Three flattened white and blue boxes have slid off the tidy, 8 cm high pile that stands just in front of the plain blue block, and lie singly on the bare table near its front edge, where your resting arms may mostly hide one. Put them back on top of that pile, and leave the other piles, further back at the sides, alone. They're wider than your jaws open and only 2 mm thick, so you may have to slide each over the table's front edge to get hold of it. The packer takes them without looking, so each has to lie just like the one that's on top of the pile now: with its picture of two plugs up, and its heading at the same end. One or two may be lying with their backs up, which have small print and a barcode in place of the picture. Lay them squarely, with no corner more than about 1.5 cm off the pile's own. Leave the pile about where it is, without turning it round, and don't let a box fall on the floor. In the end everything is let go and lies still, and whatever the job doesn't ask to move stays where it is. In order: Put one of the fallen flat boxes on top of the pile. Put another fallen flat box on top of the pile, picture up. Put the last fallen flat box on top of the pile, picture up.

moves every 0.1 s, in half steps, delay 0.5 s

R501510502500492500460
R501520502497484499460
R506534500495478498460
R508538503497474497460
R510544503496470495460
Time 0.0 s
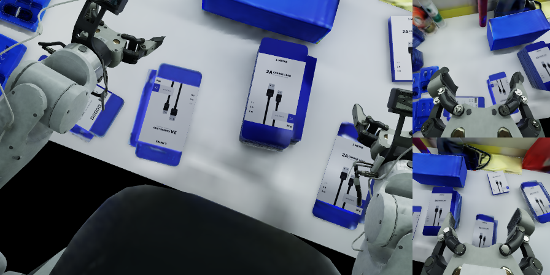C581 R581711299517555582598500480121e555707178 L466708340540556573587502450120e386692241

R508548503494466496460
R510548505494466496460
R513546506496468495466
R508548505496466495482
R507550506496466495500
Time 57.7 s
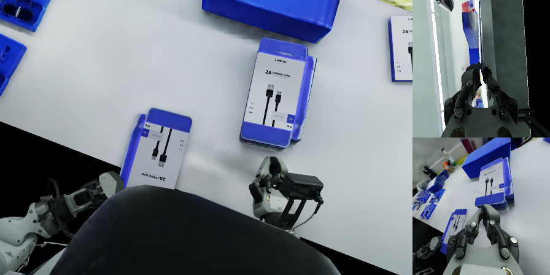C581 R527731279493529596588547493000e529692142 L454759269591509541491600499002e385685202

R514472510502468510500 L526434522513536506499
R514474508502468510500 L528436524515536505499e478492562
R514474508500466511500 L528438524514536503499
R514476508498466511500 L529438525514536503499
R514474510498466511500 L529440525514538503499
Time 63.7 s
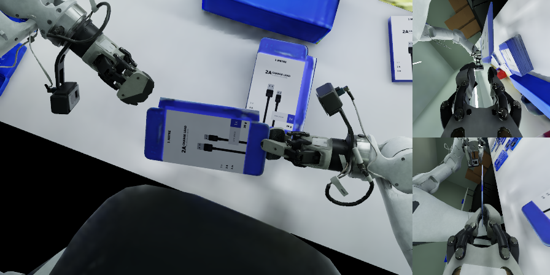C581 R521710281402507517514588546002e594684197 L475700302573533441504585553025e380660279

R503522490489534506499
R505520490492534507499
R505520490492534507499
R503522490490534508499
R503520490491534510499e480506454 Le500490506
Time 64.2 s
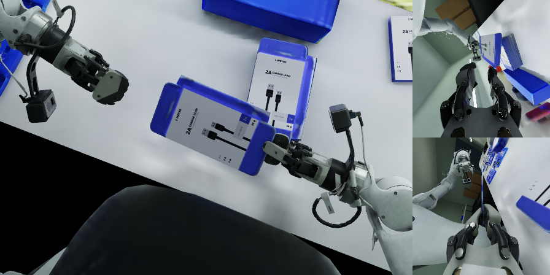C581 R523714281411506545522592532002e596682182 L465700303580533450497585552025e370653272

R503520490493536509499e476510454 Le500490506
R503520490493536511499
R503520490493534511499
R503520492493534511499
R502518493496534512499
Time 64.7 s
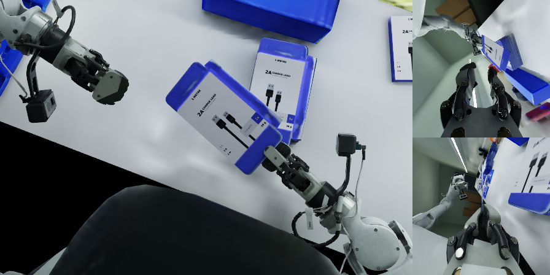C581 R525719281430505571525595518002e595680170 L465701303580533450497585552025e370653272

R502518493496534512499
R503522492496536512499
R503520492496536512499
R501524491496536512499
R502522493499534513499
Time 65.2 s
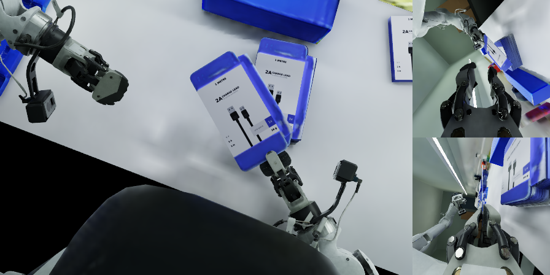C581 R527723280456503590520598506002e588684161 L464701303580534450497585552025e370652272

R502526495499534513499
R504524500501536513499e417534484
R501522504500530511499e422530493
R505518507499524509499
R507514508500518504499
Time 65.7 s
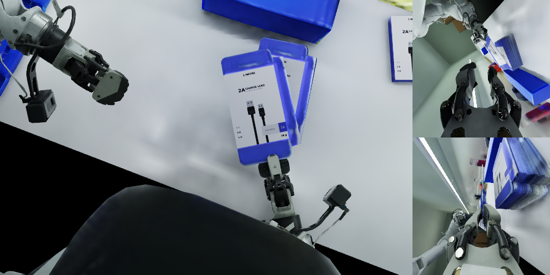C581 R529728280487502599512599500002e575691156 L465701303580534450497585552025e370652272

R505510507501512504499
R503510507501510504499
R504510509501512504499
R502510510501512504499
R500506506501508502499
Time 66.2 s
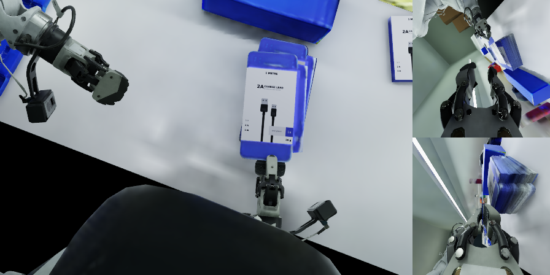C581 R531733280512502599502600498002e559698154 L465701303580534450497585552025e370652272

hold
hold
hold
hold
R497510508
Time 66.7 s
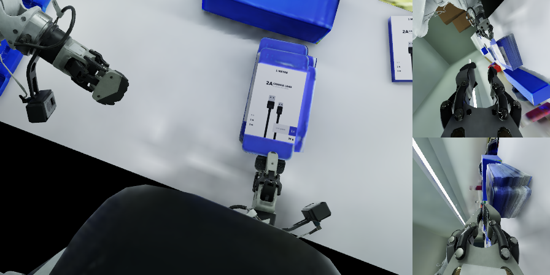C581 R532735282521501598499600499002e553701156 L465701303580534450497585552025e370652272

R495520515
R495522510
R497520503
R498514501498500501517
R498504501500500500517
R498500501500500500514
hold
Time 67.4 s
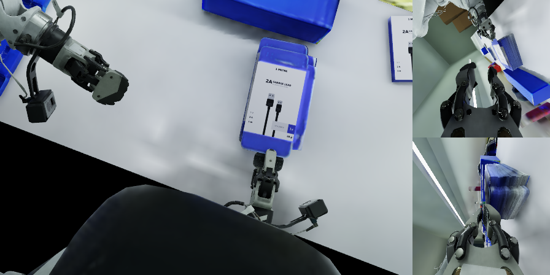C581 R531737284523501597499600499002e551702158 L465701303580534450497585552025e370652272

hold
hold
hold
R497500486498500501500
R495500474494500502500
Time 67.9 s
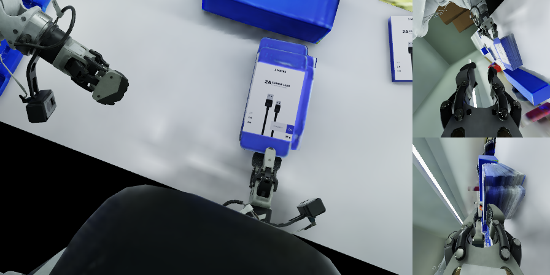C581 R531740284523501597499600499018e550703159 L465701303580534450497585552025e370652272

R492502469491496493500
R492502473490494485500
R494500485489490476482
R495500493489488470482
R497498497489486466492
R495498498491486465500
R497496499492484467500e519490493
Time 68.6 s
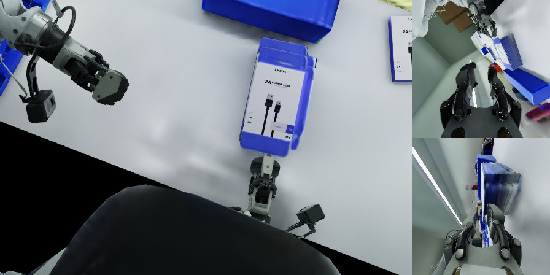C581 R530740280522505597503600494018e552701156 L465701303580534450497585552025e370652272

R497498499492484467500e519490493
R502498499494486466500
R500498500494486466500
R501498515496486474500
R503498525499486479500
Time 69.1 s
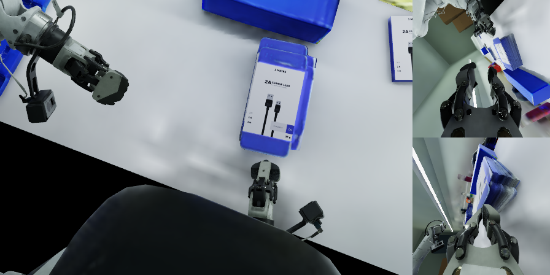C581 R528740279513510599532594486000e558699154 L465701303580534450497585552025e370652272

R508498531501486480500
R508500531500488483500
R509500529500490483500
R507498525501490485500
R501498497495492481500
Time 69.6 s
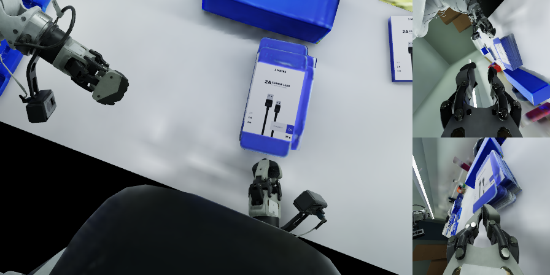C581 R528740280503513599557581487000e563697155 L465701303580534450497585552025e370652272

R496496474489494472500
R488480464487492473500
R489466466487492473500
R491452478489492472500
R492450486487490473500
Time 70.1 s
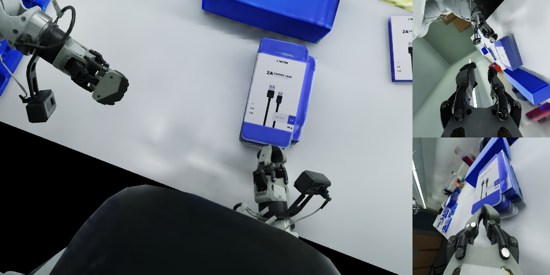C581 R529740286496514599570571493000e568697159 L465701303580534450497585552025e370652272

R495466493494494485500e514488497
R497484499e498498494
hold
hold
hold
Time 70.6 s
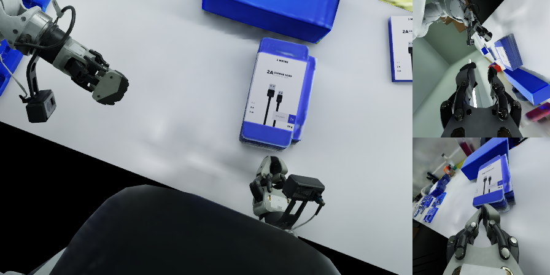C581 R528734279495527596587549490000e575692157 L465701303580534450497585552025e370652272

R507486495496500500540
R514470491489500500540
R521446488487500499533
R524434484485500499514
R524428484485498499500
R526438490494498500500
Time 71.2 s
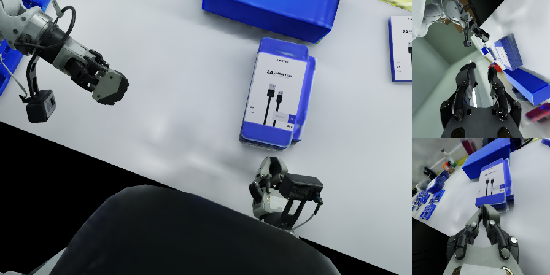C581 R528730279495529596589545491005e578690156 L465701303580534450497585552025e370652272

R516462498e508482488
R506490498e494500489
hold
hold
hold
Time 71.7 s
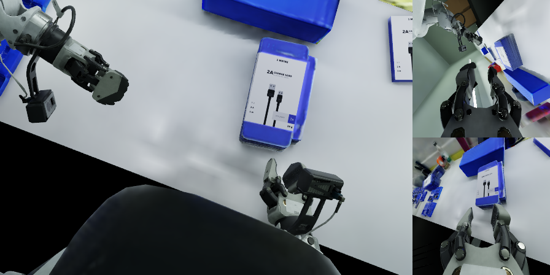C581 R532720275495541591589543485042e585683156 L465701303580534450497585552025e370652272

hold
hold
hold
hold
hold
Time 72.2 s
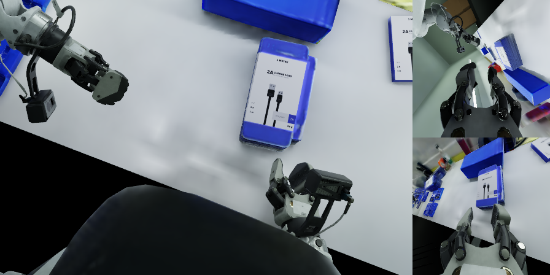C581 R535715275495541591589544486042e586681154 L465701303580534450497585552025e370652272

hold
hold
hold
hold
hold
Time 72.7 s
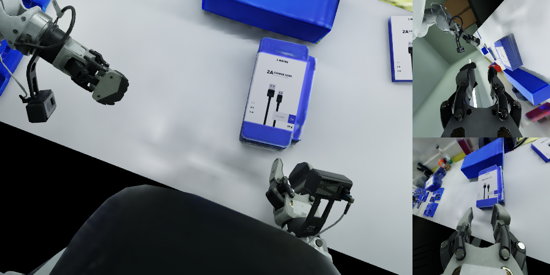C581 R535715275494541591589544486042e586681154 L465701303580534450497585552025e370652272

hold
hold
hold
hold
hold
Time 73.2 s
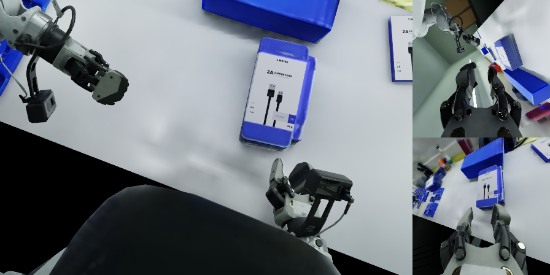C581 R535715275494541591589544486042e586681154 L465701303580534450497585552025e370652272

done
